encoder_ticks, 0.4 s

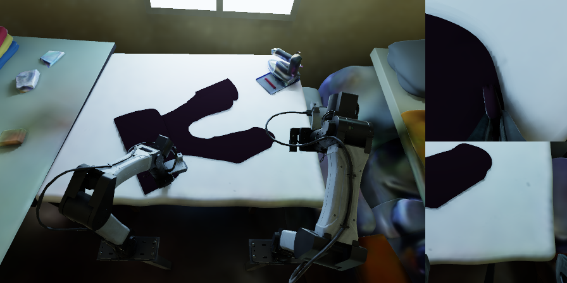R joints -14 78 98 -84 -6 -10, 275 -320 299, 45 0 -89, -3 -100 -1, 98. L joints -21 94 51 -43 4 38, 255 161 17, 5 -9 -99, -86 -51 1, 8. Camera -107 -39 917, 52 2 -85, 2 -100 0
1890,2934,3163,1089,1982,1929,98,1810,3113,2628,1563,2093,2483,8

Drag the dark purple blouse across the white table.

1890,2934,3163,1089,1982,1929,98,1961,3079,2608,1512,2110,2867,0
